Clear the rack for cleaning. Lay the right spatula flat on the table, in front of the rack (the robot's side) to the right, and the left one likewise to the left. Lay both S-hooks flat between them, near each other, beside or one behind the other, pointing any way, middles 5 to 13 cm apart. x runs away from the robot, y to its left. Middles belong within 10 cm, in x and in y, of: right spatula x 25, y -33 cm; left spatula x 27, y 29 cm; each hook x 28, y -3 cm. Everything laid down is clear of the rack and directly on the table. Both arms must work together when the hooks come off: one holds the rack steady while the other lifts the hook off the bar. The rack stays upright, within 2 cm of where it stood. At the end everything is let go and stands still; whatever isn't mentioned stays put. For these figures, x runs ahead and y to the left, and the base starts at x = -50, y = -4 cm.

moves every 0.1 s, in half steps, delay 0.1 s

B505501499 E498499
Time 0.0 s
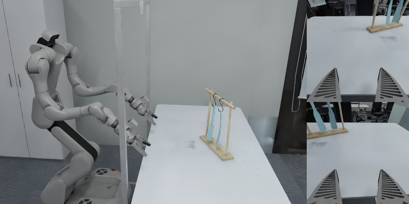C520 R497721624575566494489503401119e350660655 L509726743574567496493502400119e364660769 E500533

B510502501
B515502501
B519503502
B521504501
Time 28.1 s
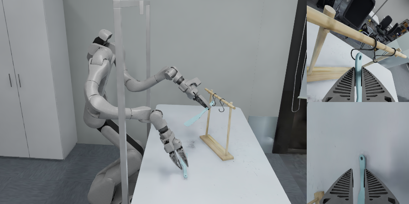C520 R550732596554584489416554506033e422641600 L596670672570562464510442419018e469649748 E500533

L498494494e509498511
L502498506
hold
hold
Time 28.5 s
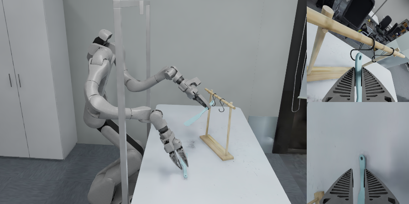C520 R550732596554584489416554506033e422641600 L596670672570562464510442419018e470649749 E500533

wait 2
L496498496
L494498494
L485500489502500498490
L477500484504500496490
L481502491e493508513
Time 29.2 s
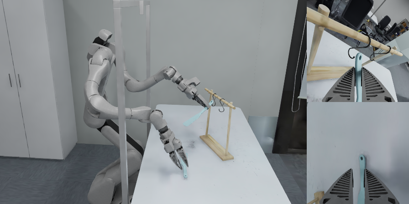C520 R550732596554584489416554506033e422641600 L594669670570561464508442419018e469650748 E500533

L482510501502498498490e487512517
L481516511502496496490
L478516507502496498490
L485518515500494500490
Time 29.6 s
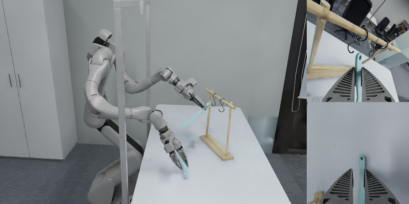C520 R550732596554584489416554506033e422641600 L589670669572560466508443418018e465652750 E500533

L492518525498492502490
L494520528498494502490
L496518530498494502490
L496518528498492502490
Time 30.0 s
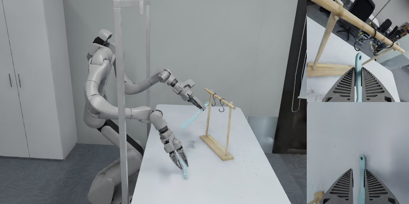C520 R550732596554584489416554506033e422641600 L588672673573560468512443419018e461654751 E500533

L496518526496492502490
L494518528498494500490e483510517
L496518528498494500490
L496518526496494502490
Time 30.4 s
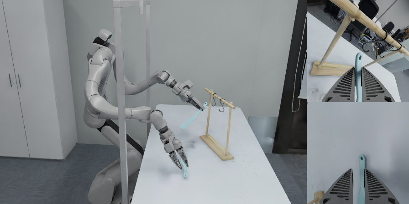C520 R550732596554584489416554506033e422641600 L587675679574560470516441421018e457656753 E500533

L496518526496494502490
L496518524496494502490
L496518526496494502490
L496516526498494502490
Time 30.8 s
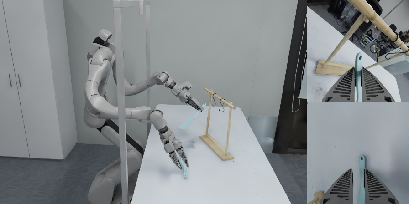C520 R550732596554584489416554506033e422641600 L587678684575560472520440423018e454658755 E500533

L494516526498494502490
L496518528496494502490
L497512518
L495512514498496502490
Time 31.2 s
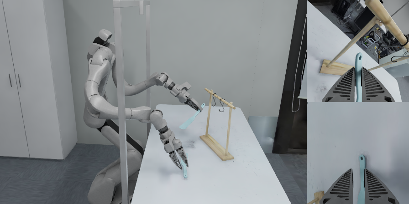C520 R550732596554584489416554506033e422641600 L586681689575561474523439424018e451659756 E500533

L495514520498494502490
L496516528496494502490
L496516530496494502490
L496518526498494502490
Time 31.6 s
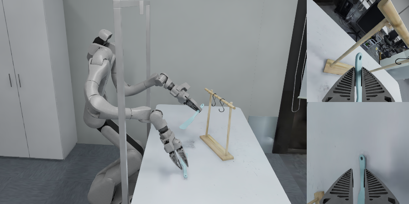C520 R550732596554584489416554506033e422641600 L585684694575561476527438427018e448660758 E500533

L496518524498494502490
L496516528496494502490
L496516528496492502490
L497510514
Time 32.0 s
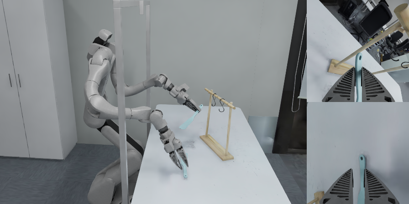C520 R550732596554584489416554506033e422641600 L585686699575562478531437429018e445660759 E500533

L497510516
L498512524498496500490
L496518526496494502490
L496518526496492502490
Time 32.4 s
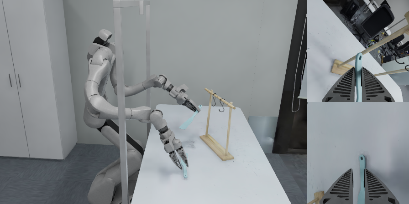C520 R550732596554584489416554506033e422641600 L584688703576562479533436431018e443661760 E500533

L496516524496494502490
L496516526498494502490
L496516526498494502490
L496516526496494502490
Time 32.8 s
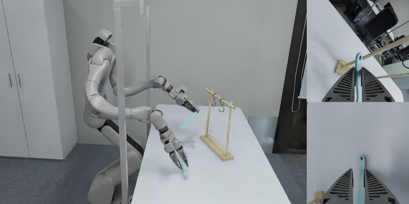C520 R550732596554584489416554506033e422641600 L584691708576563481537435433018e440662760 E500533

L497510516
L495510514498496500490
L495512522498494500490
L496518530498494502490
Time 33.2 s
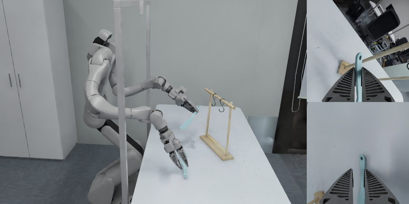C520 R550732596554584489416554506033e422641600 L583693711576563482539434436018e438662761 E500533

L496516530498494502490
L496516526496494502490
L496516524496494502490
L496516524496494502490
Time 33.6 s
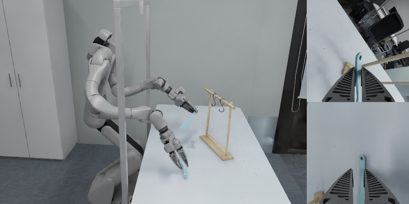C520 R550732596554584489416554506033e422641600 L582697717576564485543434439018e436662762 E500533

L496516524496494502490
L497510514e495500514
L497508514498496500490e495500516
L496514524498494502490
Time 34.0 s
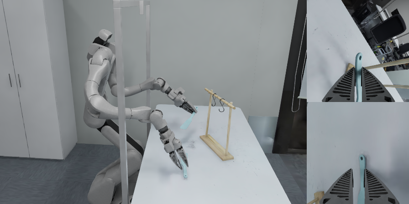C520 R550732596554584489416554506033e422641600 L582699722576564486546433442018e434662764 E500533

L494518526496494502490
L496518526496494502490
L496518526498494502490
L496516524498494502490
